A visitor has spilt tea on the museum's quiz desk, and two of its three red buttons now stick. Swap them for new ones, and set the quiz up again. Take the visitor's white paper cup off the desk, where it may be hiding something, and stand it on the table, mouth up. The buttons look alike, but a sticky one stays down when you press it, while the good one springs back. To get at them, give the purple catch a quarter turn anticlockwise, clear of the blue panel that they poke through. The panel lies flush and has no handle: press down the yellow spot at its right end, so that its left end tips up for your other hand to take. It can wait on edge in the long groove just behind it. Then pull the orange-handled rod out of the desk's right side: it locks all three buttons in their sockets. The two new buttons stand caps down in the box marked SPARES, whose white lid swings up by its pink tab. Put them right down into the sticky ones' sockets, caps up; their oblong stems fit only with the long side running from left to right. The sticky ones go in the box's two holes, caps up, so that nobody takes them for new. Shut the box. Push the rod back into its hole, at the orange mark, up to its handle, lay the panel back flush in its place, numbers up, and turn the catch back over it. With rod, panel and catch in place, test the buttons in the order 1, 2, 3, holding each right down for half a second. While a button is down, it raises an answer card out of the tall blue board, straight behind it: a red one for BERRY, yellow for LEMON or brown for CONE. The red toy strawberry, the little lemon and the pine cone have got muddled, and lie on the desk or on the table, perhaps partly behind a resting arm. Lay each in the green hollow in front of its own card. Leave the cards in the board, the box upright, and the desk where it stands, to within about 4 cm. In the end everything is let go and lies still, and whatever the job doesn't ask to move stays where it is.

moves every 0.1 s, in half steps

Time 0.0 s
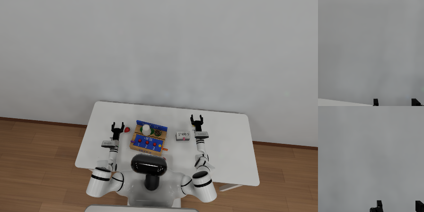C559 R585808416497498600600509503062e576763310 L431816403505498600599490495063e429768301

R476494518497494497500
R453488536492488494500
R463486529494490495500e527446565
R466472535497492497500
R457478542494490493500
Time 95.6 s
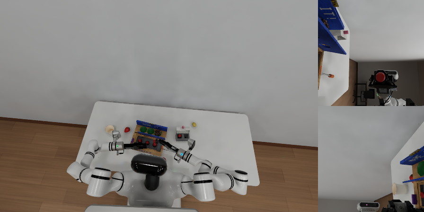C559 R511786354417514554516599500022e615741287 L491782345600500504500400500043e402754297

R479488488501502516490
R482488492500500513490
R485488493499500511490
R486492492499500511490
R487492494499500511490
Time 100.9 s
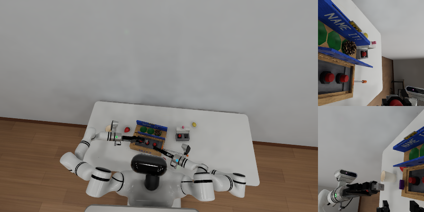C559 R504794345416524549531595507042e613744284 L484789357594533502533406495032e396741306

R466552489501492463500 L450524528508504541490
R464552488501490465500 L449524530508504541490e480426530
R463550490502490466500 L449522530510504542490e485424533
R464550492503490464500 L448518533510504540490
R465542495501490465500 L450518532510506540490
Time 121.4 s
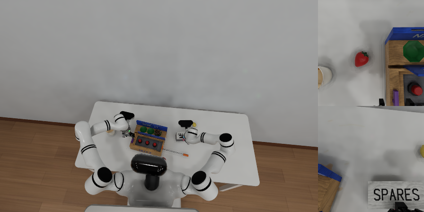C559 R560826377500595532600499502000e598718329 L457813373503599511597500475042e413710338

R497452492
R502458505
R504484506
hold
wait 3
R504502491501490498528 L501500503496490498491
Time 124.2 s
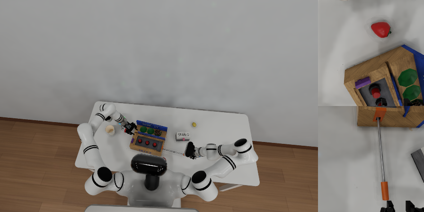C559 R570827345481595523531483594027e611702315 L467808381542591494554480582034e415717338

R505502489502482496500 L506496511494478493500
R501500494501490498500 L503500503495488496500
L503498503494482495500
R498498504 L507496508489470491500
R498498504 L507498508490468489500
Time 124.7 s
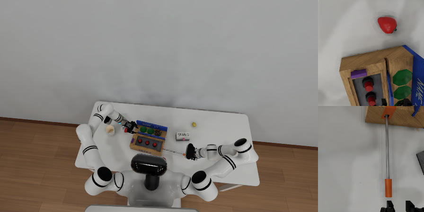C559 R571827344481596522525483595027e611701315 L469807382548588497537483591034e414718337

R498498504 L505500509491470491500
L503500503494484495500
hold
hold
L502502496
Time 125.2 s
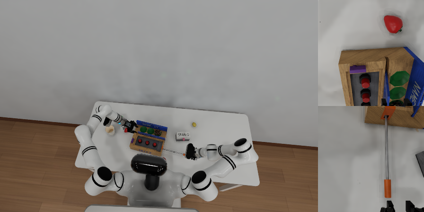C559 R570827344481596522525483595027e611702315 L469806384551586500524486596034e412719336

hold
hold
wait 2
R496524498
R493542497
R495544487
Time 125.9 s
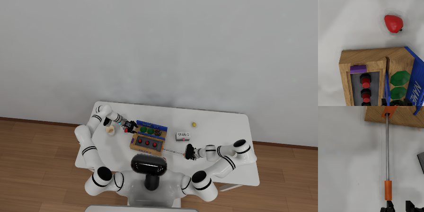C559 R570830345481595523524481595027e611705315 L469806384551586499524486596034e412719336

R494538489
R495534496
R495530496
R495520496
R496516498
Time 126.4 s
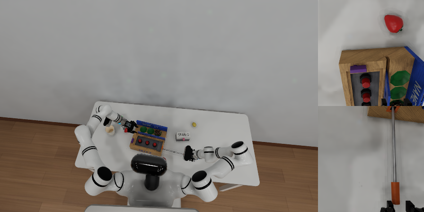C559 R569837344481596523524482595027e611712316 L469806384551586499524486596034e412719336

R497518501
R497518501
R495518498
R494518499
R496512498
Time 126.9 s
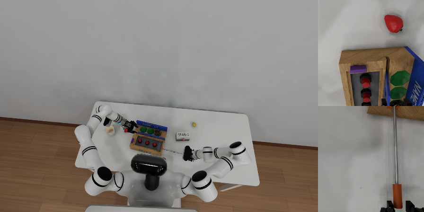C559 R568841345481596523524482595027e611716316 L469806384551586499524486596034e412719336

R499506497
R502504496
R502504496
R501504498
R499502497
hold
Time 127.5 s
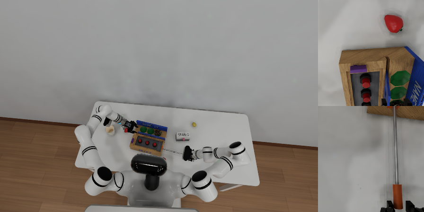C559 R568841345481596523524482595027e610716317 L469806384551586499524486596034e412719336

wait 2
R499502497499500502495 L500500500500500500495
R501502498500500500495 L500500500500500500495
R502500501500500500495 L500500500500500500495
R499498502500500500495 L500500500500500500495
R499498502502498501495
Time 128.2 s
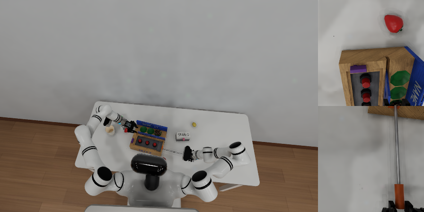C559 R568841345481596522524482595020e610717316 L469806384551586499524486596027e412719336

R501500503502498501495
R501500498500500500495
R503500499500500500495
R502500501500500500495
R500500500500500500495
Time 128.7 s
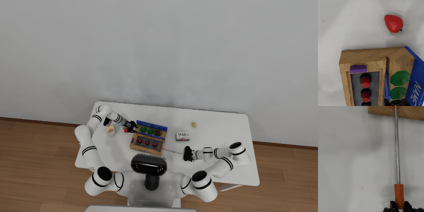C559 R568841345480595523524482595016e611717316 L469806384551586499524486596026e412719336

R500500500500500500495
R495494502500500496508 L512516499503500499500
R489486504499502493500 L521532497
R467486509 L523538493
R453492512 L521532497
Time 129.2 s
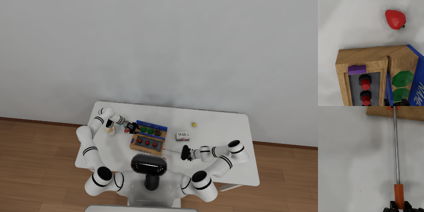C559 R565840346485596522525482595016e608716319 L473812383552585500524485596026e413722336

R439496514 L518530499
R432498513 L518532499
R425498514 L512520499
R425500514 L504506500
R425500514
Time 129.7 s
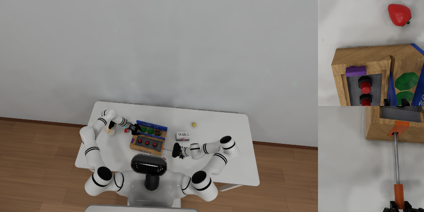C559 R550839350484596522525482595016e600721327 L476816383552585500524485596026e416725337

R429500516
R429500516
R429500516
R434500514
R441500513
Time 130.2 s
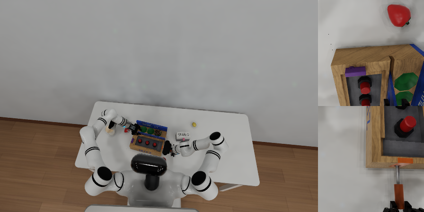C559 R535839353484596522525482595016e589724333 L476816383552585500524485596026e416725337

R464500508
R469500506
R473500507
R468498507e467498514
R478498505
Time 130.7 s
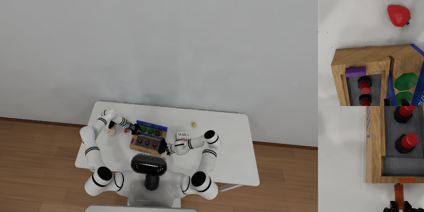C559 R528839355484596522525482595016e583725336 L476816383552585500524485596026e416725337

R483500503
R483500503
R479498503
R476498504
R476498504
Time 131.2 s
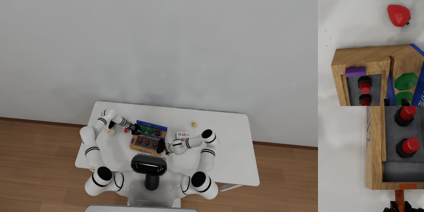C559 R526840356485596522525482595015e580725337 L476816383552585500524485596026e416725337

R476498504
R479496503
R484496501
R486496502
R486496502
R486496502
R486496502
R488496501
R488496501
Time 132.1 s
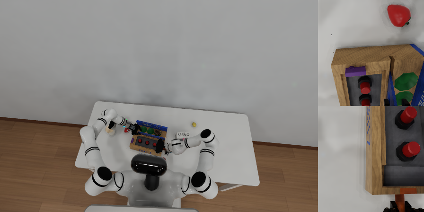C559 R525840356485596522525482595015e578725338 L476816383552585500524485596026e416725337

R488496501499498502514 L500500500502500501474
R488496501499498502511 L500500500502500501474
R503502499499500497507 L498500499500500500486
R507504499
R504502500
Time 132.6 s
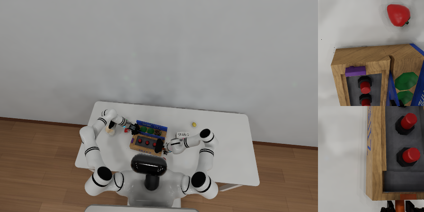C559 R523839356484596522524482595026e577725338 L476816383552586501524485596005e415725337

L500500500500500500495
R503470499
R502440501
R500450504
R503454503501512503500 L499486497
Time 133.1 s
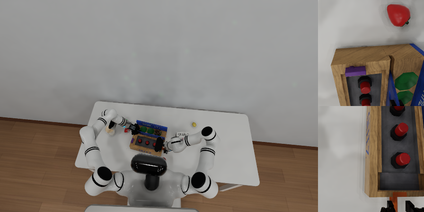C559 R523832356484596522524483596026e578719339 L476816383552586501524485596005e415725337

R502446496498524505500 L500472496
R498458495498530510500 L496452494
R504482495498534510500 L497442492
R505496489495536511500 L492452490515506496495
R501496489495536511500 L486464492527508493495
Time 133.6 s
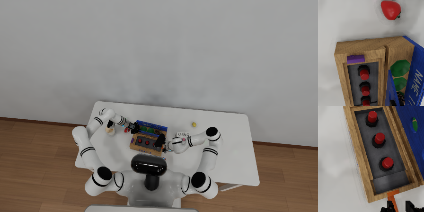C559 R522824355482596524551488585026e583718338 L476806381553585503526480595005e409719334

R501496489493536510500 L472488489532508493495
R499496488493536510500 L470500493535508492495
R499496488491536511500 L474506490534508489495
R497496488491534511500 L475508487534508489495
R498494490489536510500 L477510487533506491496e459524431
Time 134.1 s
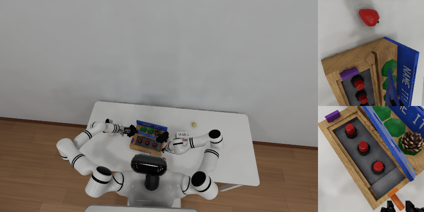C559 R522822353481595524579500562026e586722335 L471805379562574525532447578005e393723316

R500492491489534510500e508498497 L478510486531506490496e469532429
R499490493487534509500e508496497 L479504488532506488496
R499488497487534509500 L483508484532504488496
R497488501486536511500 L489512475529504489496
R503492499485536509500 L493510477530504487496
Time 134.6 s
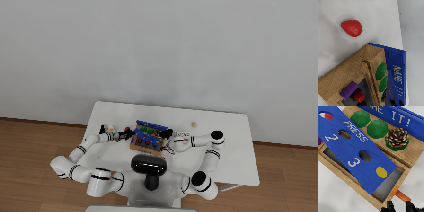C559 R520819352478596519593515533026e589722334 L466806377569559541534423553005e389735296

R502490501483536508500 L497506479532502488496
R500488500482534510500 L498510475530500487496
R501488503482534510500 L503506475530498487496
R501488503482536510500 L506504476530496487496
R498488504482536510500 L512502475532494488496
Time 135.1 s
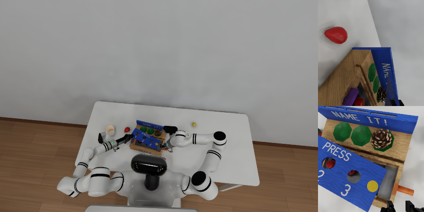C559 R519816352474596511597526501026e591722333 L465807372573539556530408525005e399752276

R499488502482534510500 L513500475532492488496
R499488502485532509500 L518498475532490488496e573546441
R501490503487528509500e511490496 L519496478534488489496
R502496501491516505500e507490499 L515504481529488489496
R505498504497506501500 L516512483525490489496
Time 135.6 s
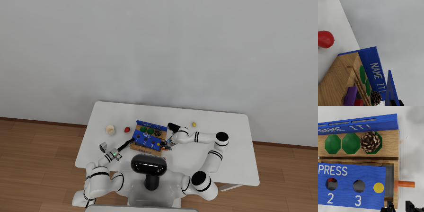C559 R518814352470595507592531477026e593721332 L467808366570517570526403498005e416763265

L515514491515494491496
L510512498505498494496
L505508502
L503508503
L503508503e492500512
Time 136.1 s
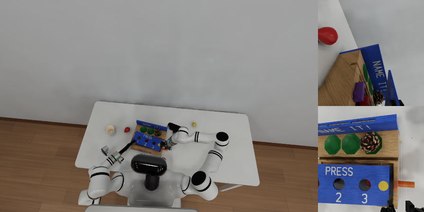C559 R519814352470595507592531477026e593721332 L468812365569513571523403495005e421766267

L503508503e492500512
L498510504
L499504502
L501496503
L503494503
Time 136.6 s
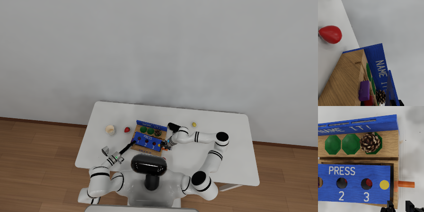C559 R519814352470595507592531477026e593721332 L468815365569513571523403495005e420766269

L503494503
L501494503
L501494503
L501496503
hold
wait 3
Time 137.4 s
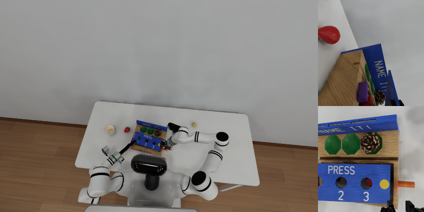C559 R519814352470595507592531477026e593721332 L468814366569512571523403494005e421766269

R498506504500500500474 L500502500
R495510506500500500474 L501506498
R493512506500500500485 L501506498
R492512503 L501506498500498500496
R491512505 L501506498
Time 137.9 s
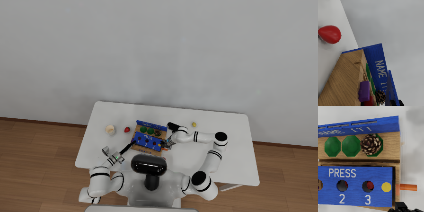C559 R518816354470595508592531477000e592722332 L469815365569512572523403494005e421766270

R494510504 L501506498
R494510504 L498506499
R494510504 L500506500
R493512506 L500506500
R492512507 L500504500e491498509
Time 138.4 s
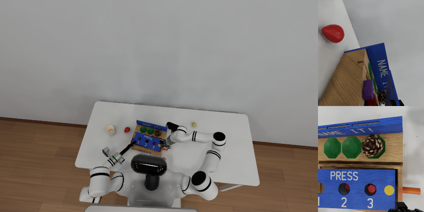C559 R516818356470595508592531477000e590724333 L469817365568511572523403494005e422767270

R491514505 L500504500e490498508
R493508501 L496506500
R495508502 L496506500
R493510506 L498506499
R491514505 L500506500
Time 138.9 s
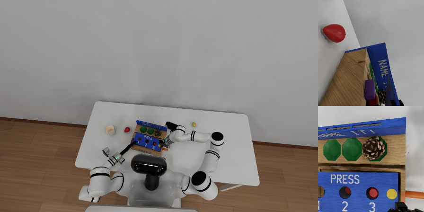C559 R515820358470595508592531477000e588725333 L469818365568512572523403494005e421767271

R491514505 L500506500
R491512505 L500506500
R494508504
R493508501 L500504500
R494512504 L500504500
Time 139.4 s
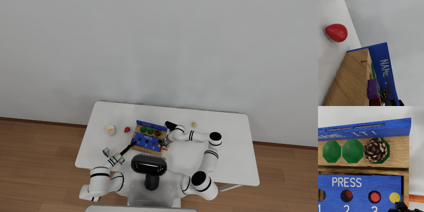C559 R514822360470595508592531477000e586727334 L468819365568512572523403494005e421767273

R491514505 L500506500
R491514505 L500504500
R491512505 L502504501e491498511
R493508501 Le490498508
R496504498 L493504501
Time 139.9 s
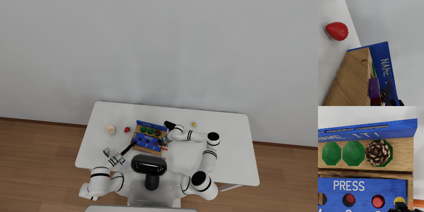C559 R513825361470595508592531477000e584729334 L469820365568511572522403494005e420767274

R497502497 L496504500
hold
hold
hold
hold
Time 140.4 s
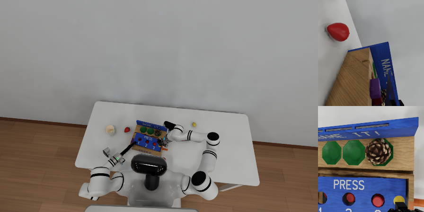C559 R512825361470595507592531477000e584729334 L469820365568512572523403494005e420767274

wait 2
R500510500
R500518500
R501520498
R502514496
R501512498
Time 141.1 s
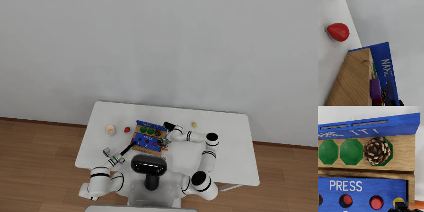C559 R512828361470595508592531477000e583730334 L469820365568512572523403494005e420767274

R500514500
R501516498
R501514498
R501512498
R501508498
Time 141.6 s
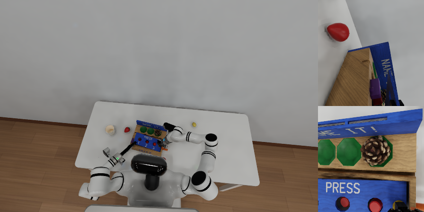C559 R512831361470595508592531477000e582732334 L469820365568512572523403494005e420767274

R501504498
hold
hold
L500500500501500498518
L500500500501500498518
L502498501500500500515
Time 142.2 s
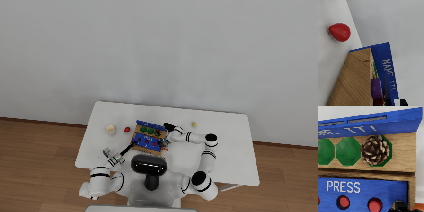C559 R512831361470595507592531477000e582733334 L468820365568511572523403494021e420767275

L502496501
hold
hold
hold
L482496481
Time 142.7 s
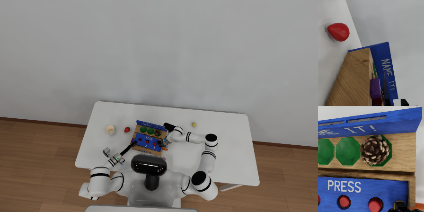C559 R512831361470595507592531477000e582733334 L468820365569511572522403494022e419766274

L464494464
L455496455498502504500
L453496459496504509500
L469498477492512518500
L483504494488520527500
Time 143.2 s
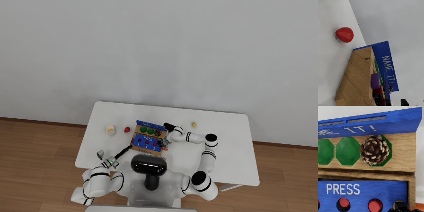C559 R512831361470595507592531477000e582733334 L461819357571517569527404496022e413762268

R500498500 L489500506490522533500
R500496500 L486502507490522533500
R500494500 L488502508490522533500
R500494500 L489502510490522533500
R500494500 L491498511491522535500e431430554
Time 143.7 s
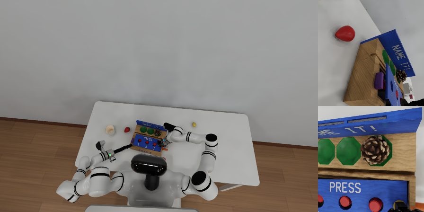C559 R512831361470595507592531477000e583732334 L460820358574546549552415500022e397749274

R500492500 L490498513491520535500e434422567
R500492500 L488494517492520536500
R500492500 L489494519494520537500
R500476500 L494490519495520535500
R499458502 L494490524495520535500
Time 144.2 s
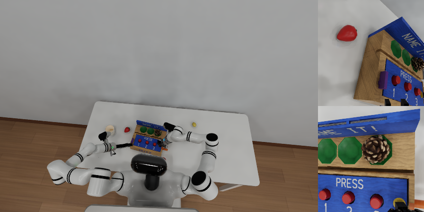C559 R512829360470595507592531477000e583731334 L459820359565568533572431500022e386731292

R500446504 L495488526495518535500
R503450503 L498484530499516530500
R503460503 L500482529503514523500
R501478503 L503486523499516526500
R501490503 L506488520495518531500
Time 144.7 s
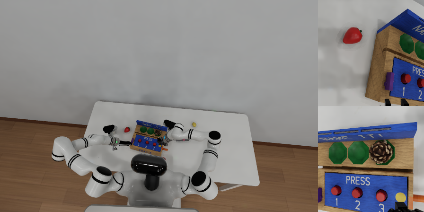C559 R512819361470595507592531477000e585725335 L457821361546587518589454496022e392711317

L514480533497520531500
L515482529496520533500
L513488524496520533500
L515490520494522532500e567494555
L513492515491520533500e566510548
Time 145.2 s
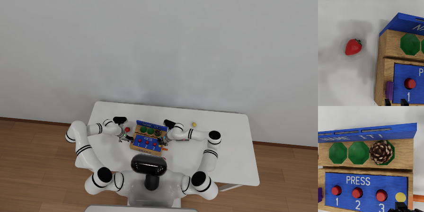C559 R512819361470595507592531477000e585725335 L458818367520598508597481484022e409701335

L509498509489516534500
L511498505490516531500
L516496507493514525500
L511500501493508515500e535522516
L507502499498504504500e506520505
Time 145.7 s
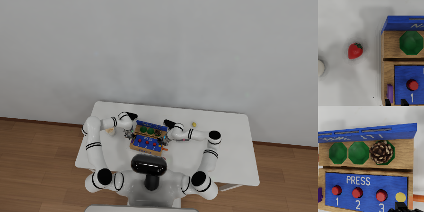C559 R512819361470595507592531477000e585725335 L460817369500600501597500475022e424703343

L494506493
L496502494
hold
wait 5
L502518501
L502534501
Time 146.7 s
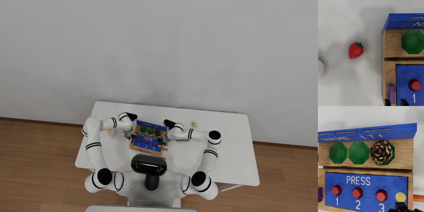C559 R512819361470595507592531477000e585725335 L459819369500600501597500475022e423705342

L502538496
L502530495e493548497
L502518496e487544494
L493520490
L496520494
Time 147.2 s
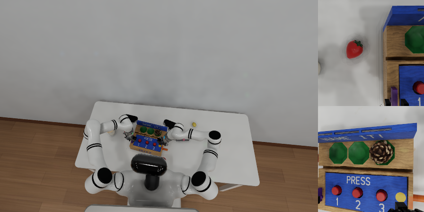C559 R512819361470595507592531477000e585725335 L459824369500600501597500475022e422713342

L503518497
L502518496e497528497
L502518496e496532494
L496520494
L497512492
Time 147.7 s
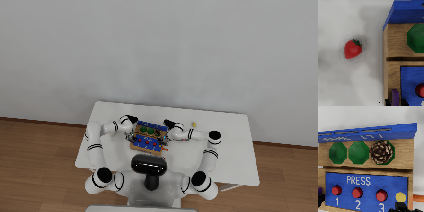C559 R512819361470595507592531477000e585725335 L459828369500600501597500475022e422718341

L501504498
hold
hold
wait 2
L501502498498500499485
L501500498498500499485
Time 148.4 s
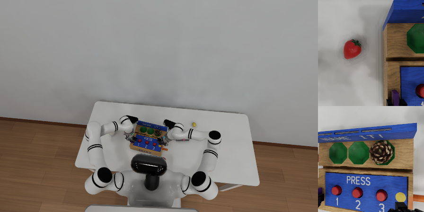C559 R512819361470595507592531477000e585725335 L460828369500600500597500475017e422718341

L499500497500500500491
hold
hold
hold
L498500499500536500500
